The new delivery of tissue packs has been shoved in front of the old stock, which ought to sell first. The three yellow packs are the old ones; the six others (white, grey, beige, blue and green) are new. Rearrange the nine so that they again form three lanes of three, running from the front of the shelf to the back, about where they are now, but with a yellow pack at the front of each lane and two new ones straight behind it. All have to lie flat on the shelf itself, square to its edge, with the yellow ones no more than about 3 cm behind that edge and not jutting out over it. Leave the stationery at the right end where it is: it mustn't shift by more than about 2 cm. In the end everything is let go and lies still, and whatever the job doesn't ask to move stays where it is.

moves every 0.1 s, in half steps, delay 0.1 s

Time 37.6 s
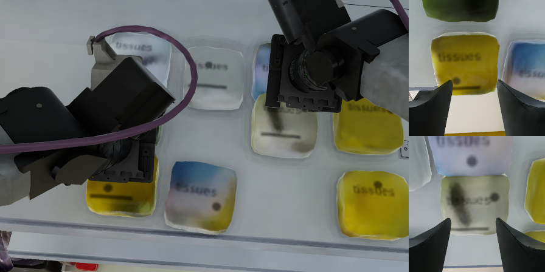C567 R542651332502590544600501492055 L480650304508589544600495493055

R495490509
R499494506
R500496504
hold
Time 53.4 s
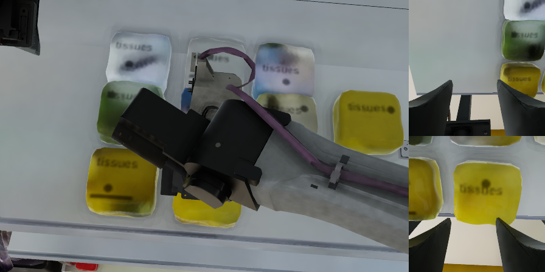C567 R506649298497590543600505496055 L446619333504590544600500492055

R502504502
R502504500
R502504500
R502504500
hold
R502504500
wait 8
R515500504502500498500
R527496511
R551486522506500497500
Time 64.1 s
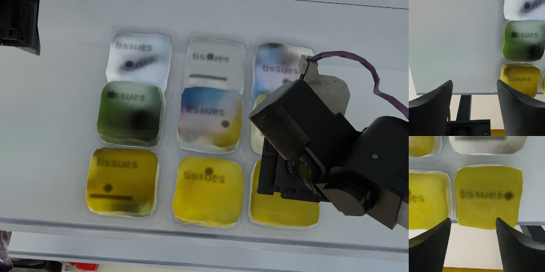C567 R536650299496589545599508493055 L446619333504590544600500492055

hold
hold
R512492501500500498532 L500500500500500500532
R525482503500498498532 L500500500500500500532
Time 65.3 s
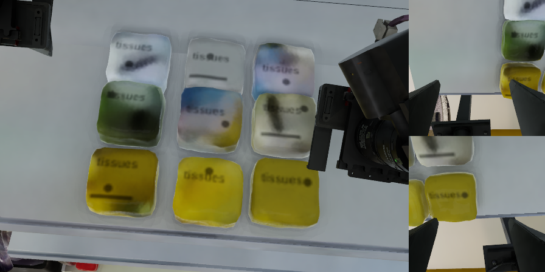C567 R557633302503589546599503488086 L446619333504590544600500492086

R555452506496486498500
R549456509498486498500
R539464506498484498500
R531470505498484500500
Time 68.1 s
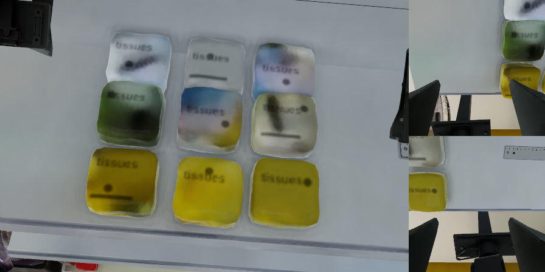C567 R574618305502590544600500496086 L446619333504590544600500492086

hold
hold
hold
hold
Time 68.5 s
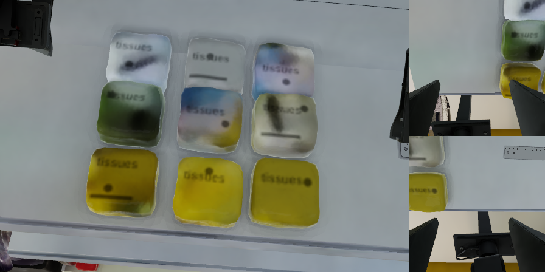C567 R574618305502590544600500496086 L446619333504590544600500492086

hold
hold
hold
hold
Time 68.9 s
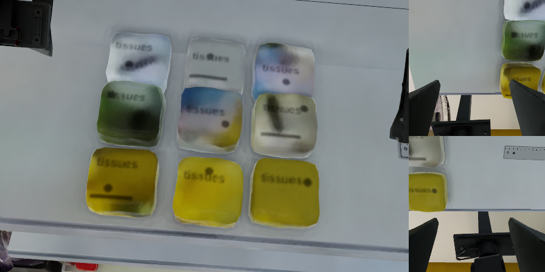C567 R574618305502590544600500496086 L446619333504590544600500492086

done
